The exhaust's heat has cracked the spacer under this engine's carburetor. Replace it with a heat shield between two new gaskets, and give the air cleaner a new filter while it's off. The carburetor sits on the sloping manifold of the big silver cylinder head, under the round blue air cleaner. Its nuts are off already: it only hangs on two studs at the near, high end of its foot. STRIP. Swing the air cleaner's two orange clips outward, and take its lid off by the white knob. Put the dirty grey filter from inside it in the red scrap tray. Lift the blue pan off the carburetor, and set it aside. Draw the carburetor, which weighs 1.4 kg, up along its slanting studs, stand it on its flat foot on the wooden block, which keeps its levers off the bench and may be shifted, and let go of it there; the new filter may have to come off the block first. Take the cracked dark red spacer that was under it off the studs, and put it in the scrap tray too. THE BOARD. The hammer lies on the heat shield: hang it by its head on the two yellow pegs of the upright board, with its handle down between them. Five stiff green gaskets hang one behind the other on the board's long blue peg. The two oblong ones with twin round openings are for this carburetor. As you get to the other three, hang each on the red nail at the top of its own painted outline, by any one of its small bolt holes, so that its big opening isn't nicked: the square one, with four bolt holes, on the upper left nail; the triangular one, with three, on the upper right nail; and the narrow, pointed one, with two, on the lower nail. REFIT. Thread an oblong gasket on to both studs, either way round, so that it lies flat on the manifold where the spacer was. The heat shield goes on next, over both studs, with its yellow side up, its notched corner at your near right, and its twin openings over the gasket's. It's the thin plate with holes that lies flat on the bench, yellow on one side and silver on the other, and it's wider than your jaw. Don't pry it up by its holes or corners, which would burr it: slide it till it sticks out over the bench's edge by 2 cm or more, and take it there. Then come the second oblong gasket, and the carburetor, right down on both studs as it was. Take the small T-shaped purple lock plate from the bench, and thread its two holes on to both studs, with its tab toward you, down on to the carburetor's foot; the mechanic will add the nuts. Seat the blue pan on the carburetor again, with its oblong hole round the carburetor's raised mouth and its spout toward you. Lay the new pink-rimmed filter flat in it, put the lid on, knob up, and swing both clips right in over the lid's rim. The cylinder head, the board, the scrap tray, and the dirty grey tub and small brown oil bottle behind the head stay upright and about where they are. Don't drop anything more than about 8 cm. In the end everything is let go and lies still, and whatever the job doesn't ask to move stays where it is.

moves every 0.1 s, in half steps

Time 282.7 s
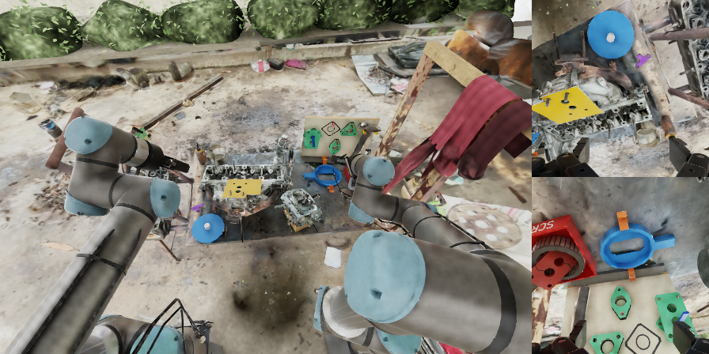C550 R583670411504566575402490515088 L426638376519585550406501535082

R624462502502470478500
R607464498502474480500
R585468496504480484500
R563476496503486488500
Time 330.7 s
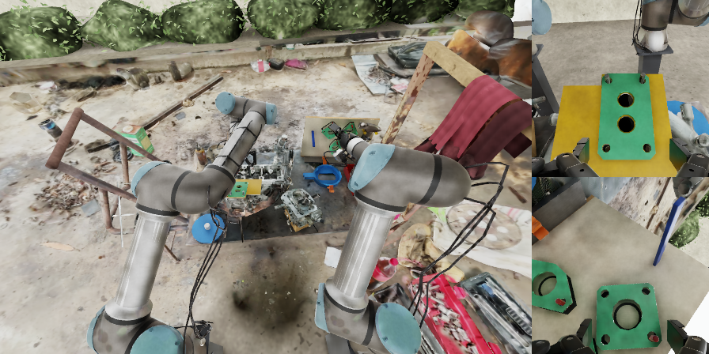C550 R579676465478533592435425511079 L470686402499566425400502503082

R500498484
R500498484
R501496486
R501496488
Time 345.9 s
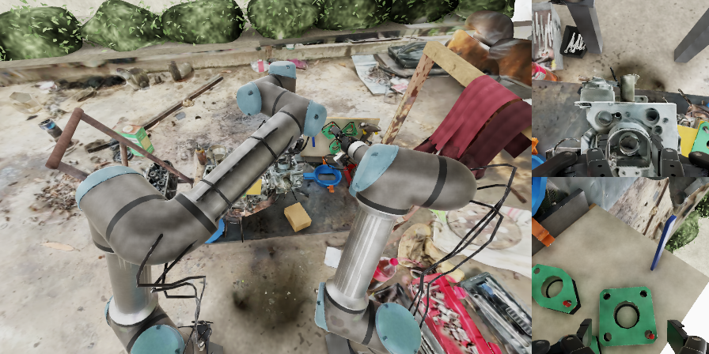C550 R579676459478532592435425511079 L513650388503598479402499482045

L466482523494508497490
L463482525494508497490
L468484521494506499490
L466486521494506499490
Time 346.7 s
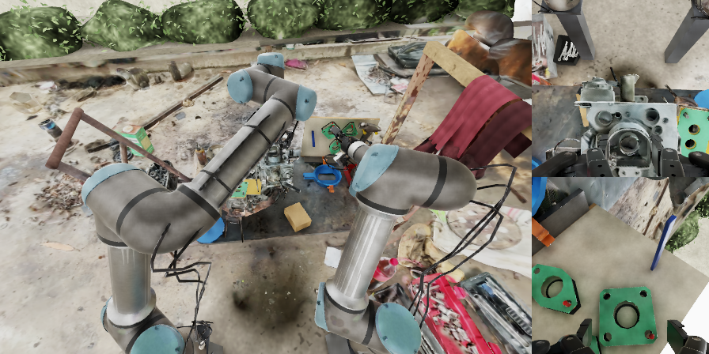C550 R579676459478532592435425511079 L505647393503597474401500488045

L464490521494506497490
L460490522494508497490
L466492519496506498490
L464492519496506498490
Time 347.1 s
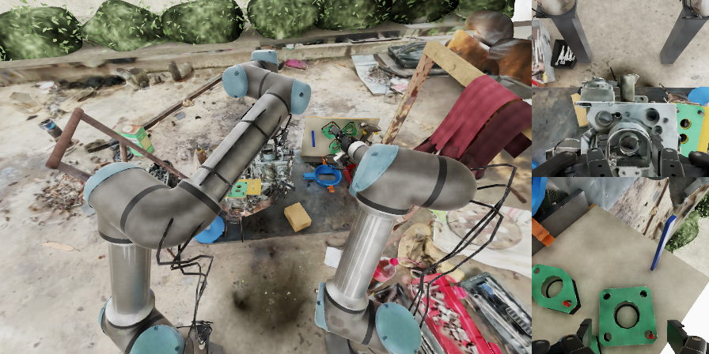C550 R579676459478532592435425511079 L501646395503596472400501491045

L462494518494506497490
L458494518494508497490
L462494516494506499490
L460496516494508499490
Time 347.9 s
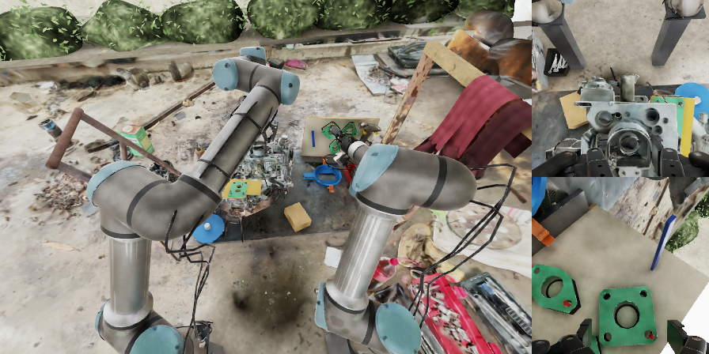C550 R579676459478532592435425511079 L492646399502594467400502497045

L459502512496506498490
L457502512496506498490
L461502510496506500490
L459504508496506500490
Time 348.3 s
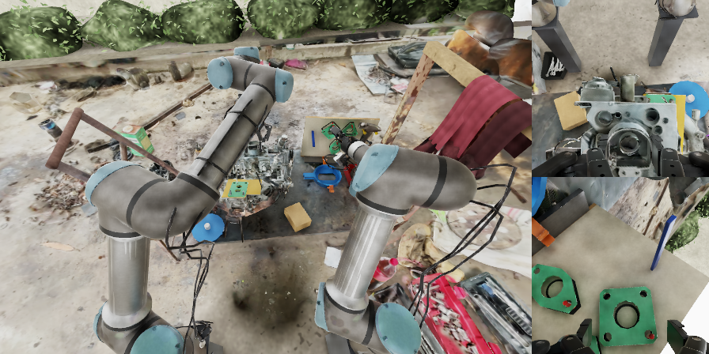C550 R579676459478532592435425511079 L487646400502594466400502500045

L457506508496506500490
L455508506496506500490
L459508504496504500490
L462510502496504500490
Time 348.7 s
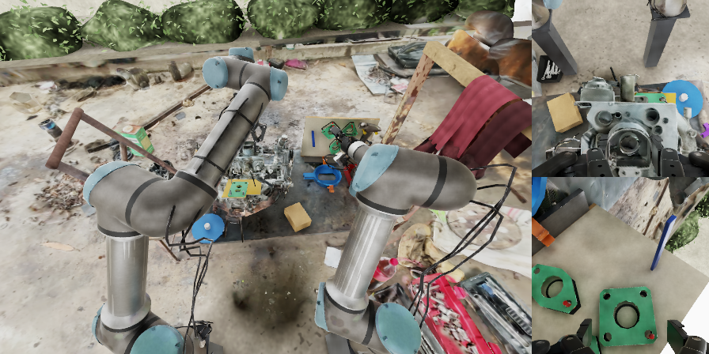C550 R579676459478532592435425511079 L482647401502593464400503502045

L462512500
L464512501496504500490
L464512499
L468508499
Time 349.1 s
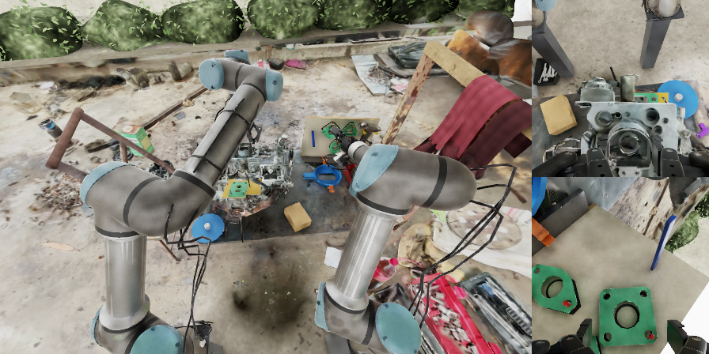C550 R579676459478532592435425511079 L478649401501593462400503504045

L470508497498502498490
L474506496
L476504496
L478504496498502498490
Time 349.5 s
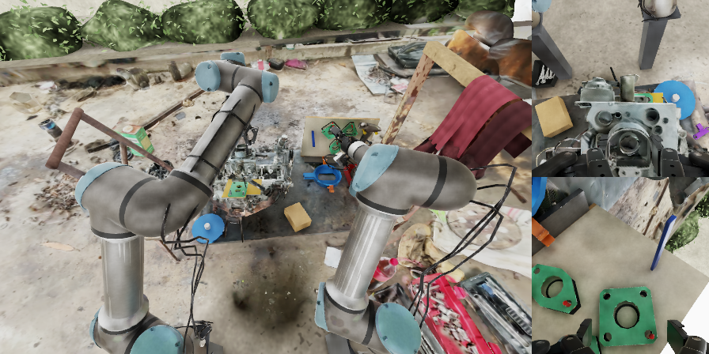C550 R579676459478532592435425511079 L475650401501592462400503504045

L480504496
L482504496
L484502496
L484502496
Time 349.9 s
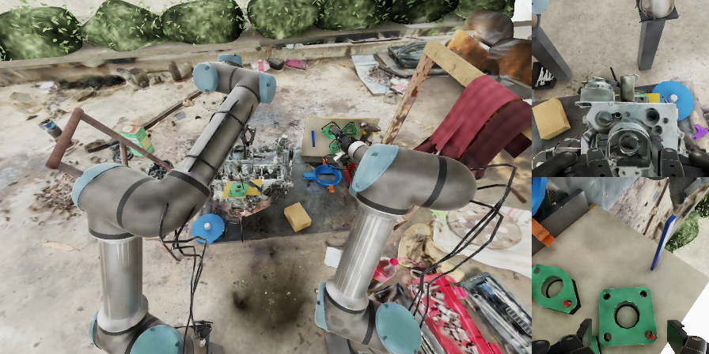C550 R579676459478532592435425511079 L473651400501592461400504505045

L486500497
L488500497
L490500497
L490500497
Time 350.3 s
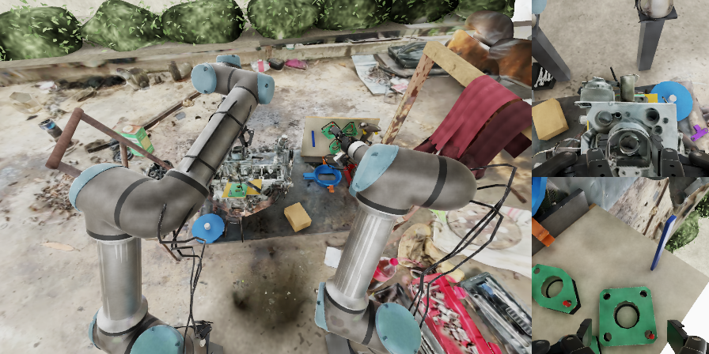C550 R579676459478532592435425511079 L472652400502592461400504505045

L490500497
L490500497500502500490
L490498497
L490498497
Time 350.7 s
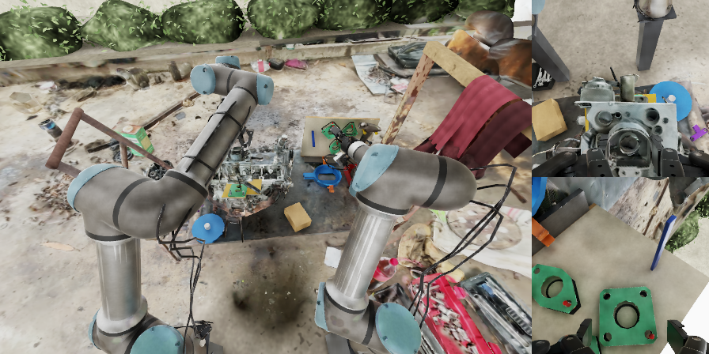C550 R579676459478532592435425511079 L471652400501592461400504506045

L490498497
L490500497
L490500497
L490500497
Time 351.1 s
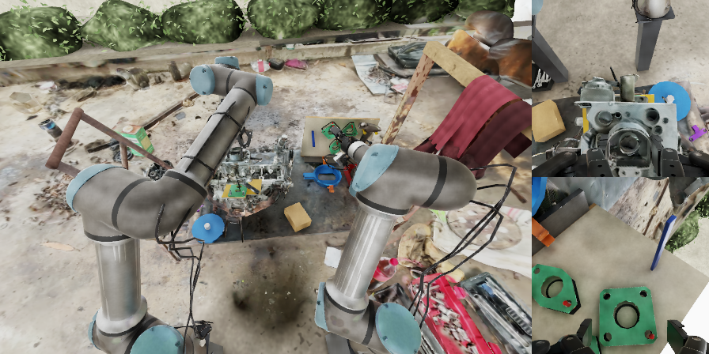C550 R579676459478532592435425511079 L470653400501592460400504506045

L490500497
L492498497
L494498497
L494496499
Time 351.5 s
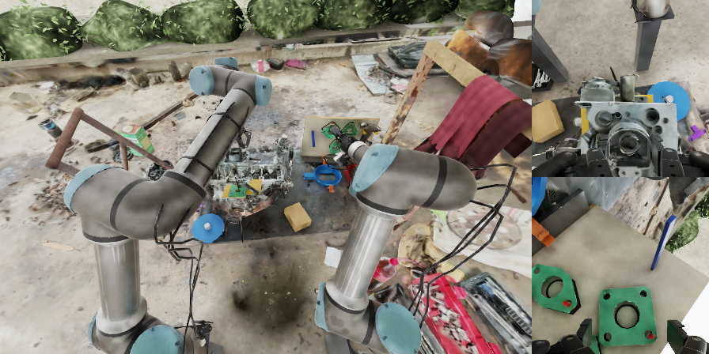C550 R579676459478532592435425511079 L470653399501592460400504506045

L496496500
L496496500
hold
hold
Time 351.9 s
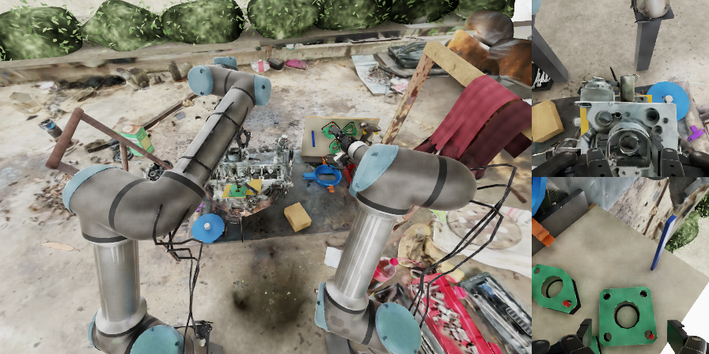C550 R579676459478532592435425511079 L469653399501592461400504506045

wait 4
L502506498
L503512494
L503516492
L503518492
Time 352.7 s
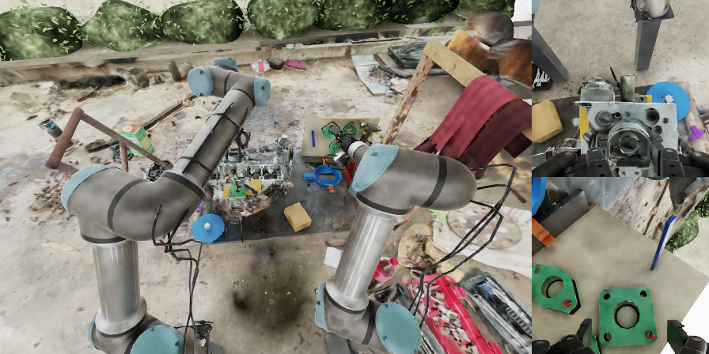C550 R579676459478532592435425511079 L469653399501592461400504506045

L503516492
L505514492
L505514492
L505514492
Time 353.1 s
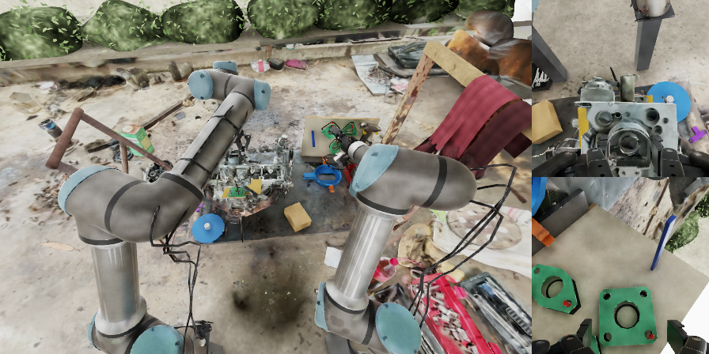C550 R579676459478532592435425511079 L469655398501592461400504506045

L503512494
L503512494
L503510494
L503510494
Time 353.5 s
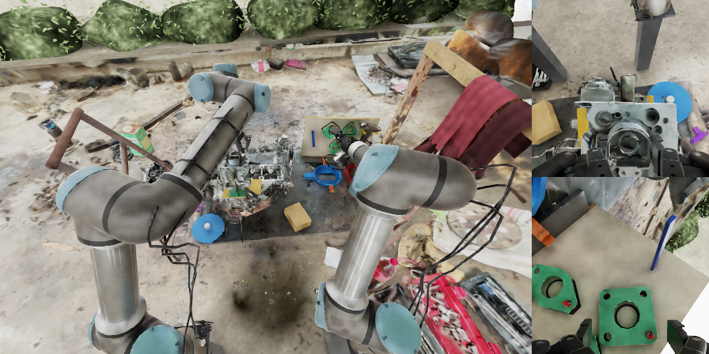C550 R579676459478532592435425511079 L469657397501592461400504506045

L505510494
L504508496
L504508496
L504506496
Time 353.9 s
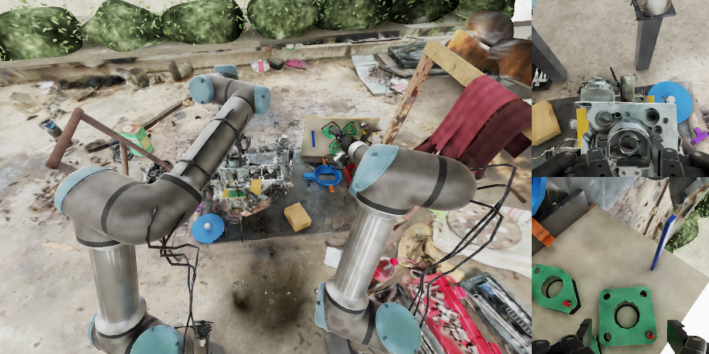C550 R579676459478532592435425511079 L469658397501592461400504506045

L502506496
L502506496
L502508496
L502508496
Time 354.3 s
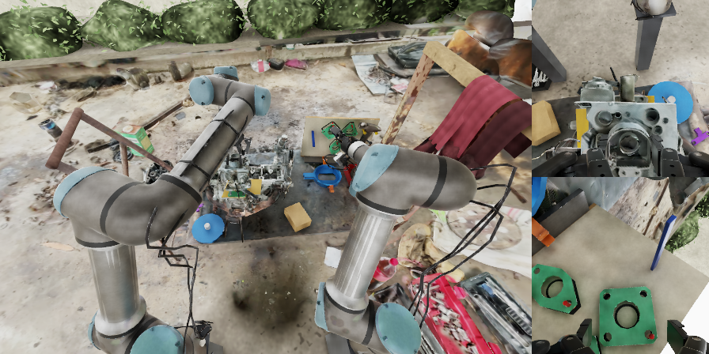C550 R579676459478532592435425511079 L469659397501592461400504506045

L504508496
L504508496
L504506496
L504504496
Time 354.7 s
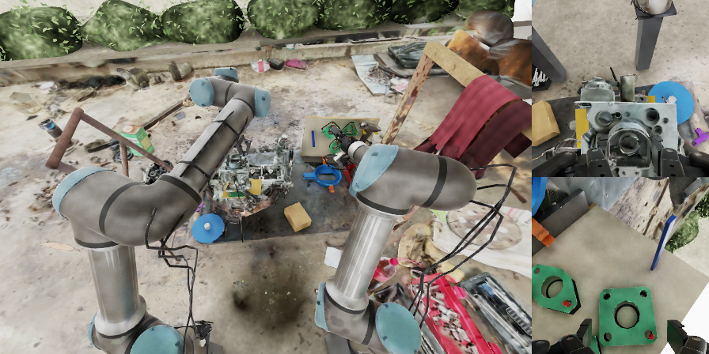C550 R579676459478532592435425511079 L469660396501592461400504506045

L502502496
hold
hold
hold
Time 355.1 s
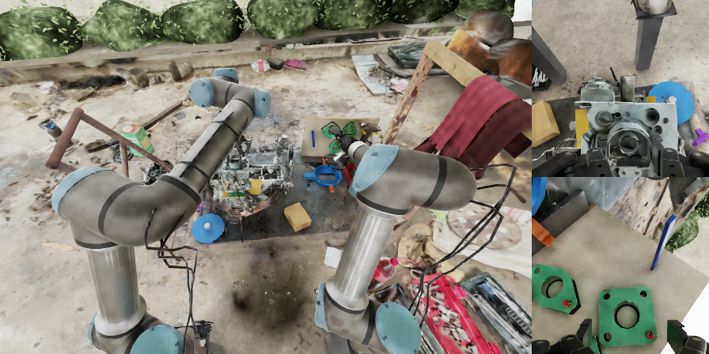C550 R579676459478532592435425511079 L469660396501592461400504506045

hold
hold
hold
hold
L500502502
hold
L502502502
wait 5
L500504500
hold
L500504498
L498506498
L498506496
L498506496
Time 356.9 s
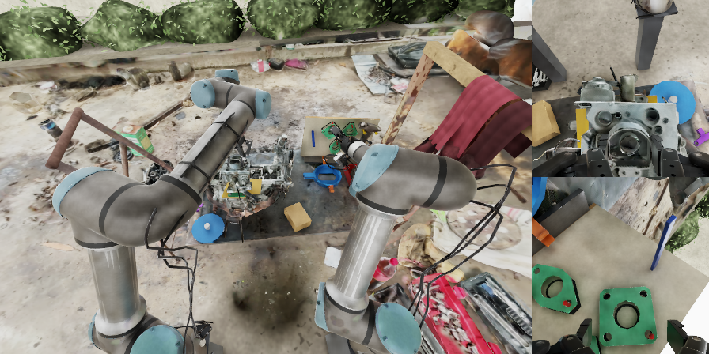C550 R579676459478532592435425511079 L470661396501592461400504506045

L498504496
L498504496
L498502496
L500502496
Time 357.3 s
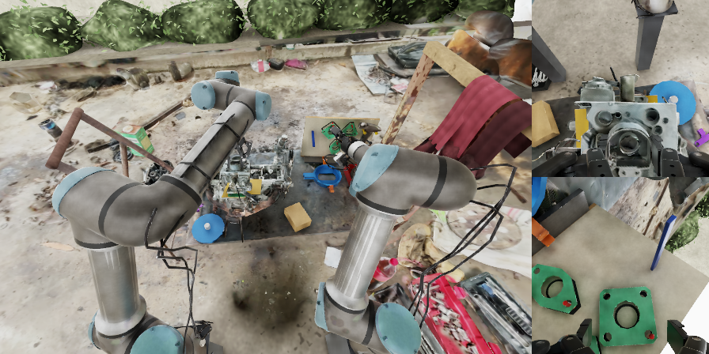C550 R579676459478532592435425511079 L470662396501592461400504506045

hold
hold
hold
hold
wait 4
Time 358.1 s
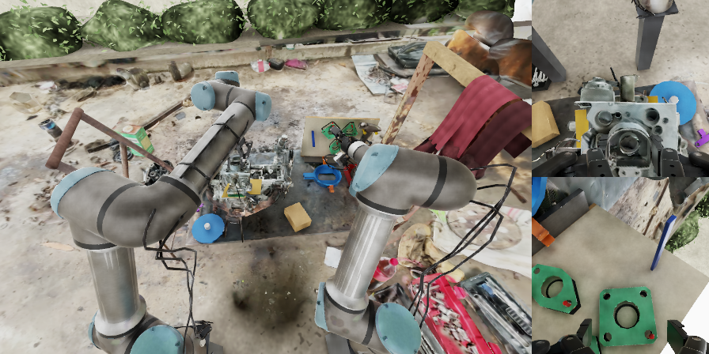C550 R579676459478532592435425511079 L470662395501592461400504506045

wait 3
L498506498
L498510496
L498516496
L501518494
L500516496
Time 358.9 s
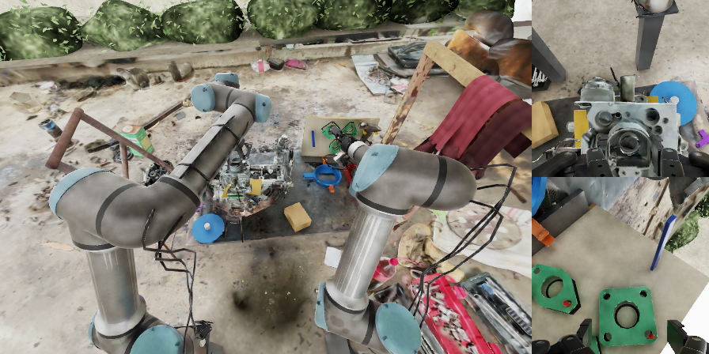C550 R579676459478532592435425511079 L469663395501592461400504506045

L500514496
L500510498
L500506498
L500502500500500502522
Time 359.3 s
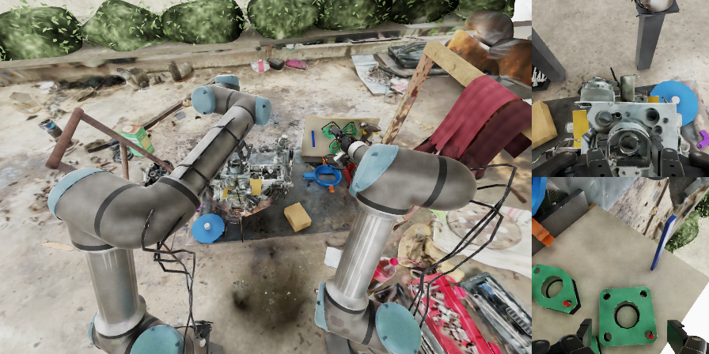C550 R579676459478532592435425511079 L470664394501592461400504506045

L500502500500500502522
L500502500500500502522
L500502500500500502522
L500502500500500500520
